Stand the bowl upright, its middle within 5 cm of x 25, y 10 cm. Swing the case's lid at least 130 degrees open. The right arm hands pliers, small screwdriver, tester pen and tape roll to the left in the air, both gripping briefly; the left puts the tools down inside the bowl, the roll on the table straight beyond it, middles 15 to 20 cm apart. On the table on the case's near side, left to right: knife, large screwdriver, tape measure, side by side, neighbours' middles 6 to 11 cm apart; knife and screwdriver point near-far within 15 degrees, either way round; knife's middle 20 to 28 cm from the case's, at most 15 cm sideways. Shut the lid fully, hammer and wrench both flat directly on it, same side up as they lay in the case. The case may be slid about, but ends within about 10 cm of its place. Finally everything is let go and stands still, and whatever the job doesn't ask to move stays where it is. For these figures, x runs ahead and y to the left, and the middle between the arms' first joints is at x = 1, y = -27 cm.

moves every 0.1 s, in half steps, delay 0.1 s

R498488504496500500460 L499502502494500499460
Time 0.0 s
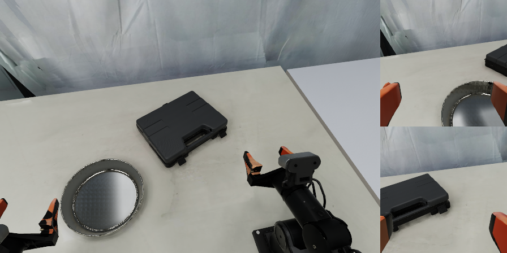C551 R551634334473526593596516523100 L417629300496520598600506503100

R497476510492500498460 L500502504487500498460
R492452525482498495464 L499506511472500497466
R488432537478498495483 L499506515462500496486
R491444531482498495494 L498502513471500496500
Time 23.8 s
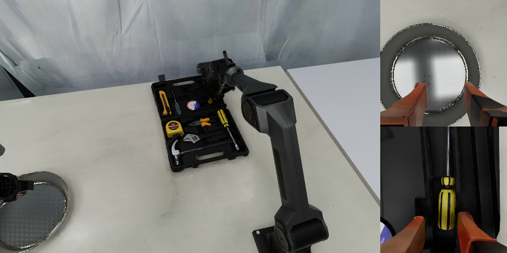C551 R523675421492594533597501524032 L399638310496593537599499512040

R505514512
R505510512
R506510510
R507510508
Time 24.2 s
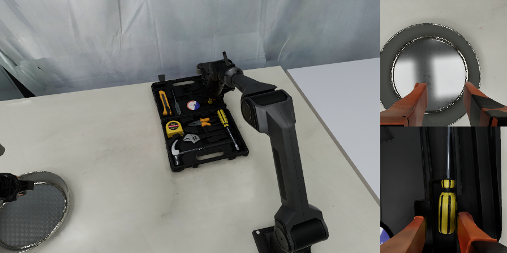C551 R523675422491594534597501524032 L399638310496593537599499512040

R506508510
R506506510
R507506508
R504502506
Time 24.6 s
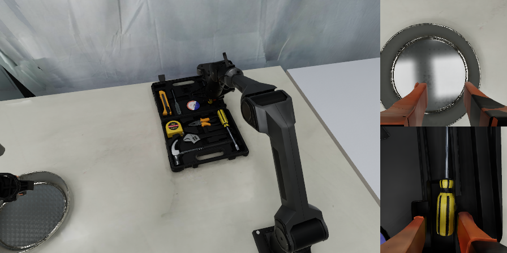C551 R523676422491594534597501523032 L399638310496593537599499512040

R502500505502502501468
R501500503500502500468
R502500501500500500482
R500500500500500500484
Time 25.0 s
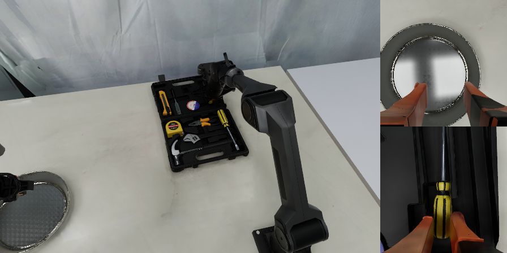C551 R524676423491593535597501523017 L399638310496593537599499512040

R500500500500500500484
R500500500500500500484
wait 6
R499496502
R499494502 L497500501
R498486504504500502490
R498478504
R496466507508500502490
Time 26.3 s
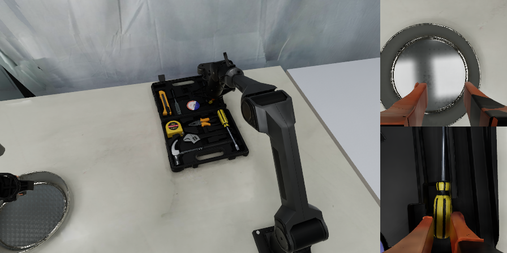C551 R524676423491594534597501523017 L399638310496593537599500512040

R497452510510500503490
R496434512512500504490
R495414513515500506490
R483394502513500509490
R471380492511498513490
R471402492510498512490
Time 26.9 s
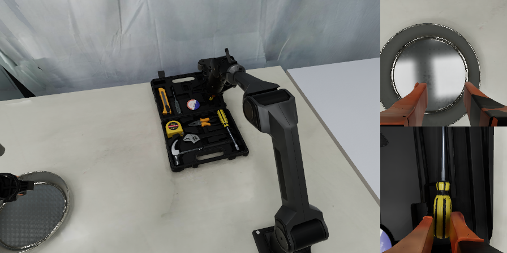C551 R523669423490592537597501523017 L399638310496593537599500511040

R455428470503496515490 L504498505501500498500
R441452449497492519490 L511496510502500496500
R428458434493490523490 L514494512504500493500
R439468448495490518490 L512494511504500493500
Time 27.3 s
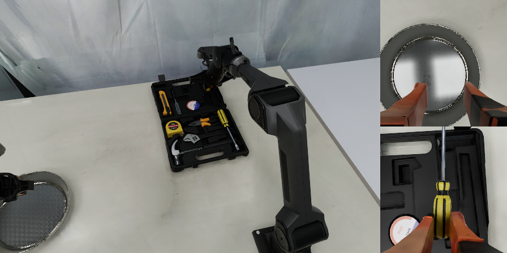C551 R519658420483590540597508522017 L399638311496593537599500511040

R441464449497492519490 L528490524506500485505
R440460442497492519490 L547484535507500479505
R435456433495490522490 L560478545509502473500
R444462447497492519490 L551484533507500477500
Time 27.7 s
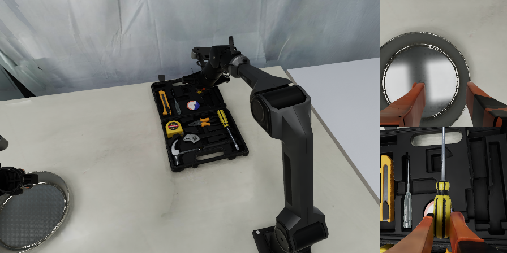C551 R511653413473589536595519524017 L403636315502591540599493510044

R443462444499492520490 L554484530507500474500
R444460438498492521490 L564480533507500470500
R441456427497492523490 L574476540507502465500
R451462441497492519490 L559482530503500472500
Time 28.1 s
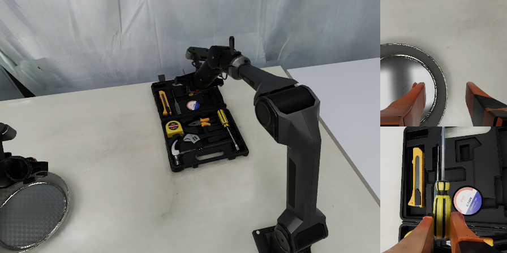C551 R503648404463587534592529526017 L411633321514588545598480509044

R452462440497492519490 L561482527503500472500
R450460431496492521490 L567480528502502470500
R448456422495494522490 L578476531502502465500
R458462438497494519490 L562480523501502471500
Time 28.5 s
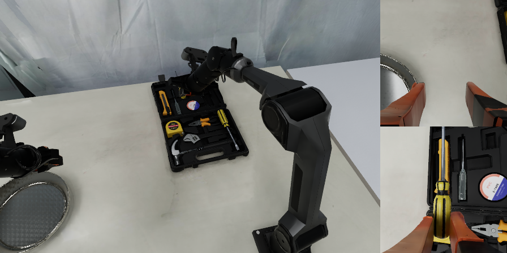C551 R497643395454583531588539527017 L420631326526584547594467507044

R460462434497494519490 L563478521501502471500
R459462427496494521490 L570478522500502469500
R457458417494494524490 L580474523499504466500
R465464433497494519490 L563480517499502472500
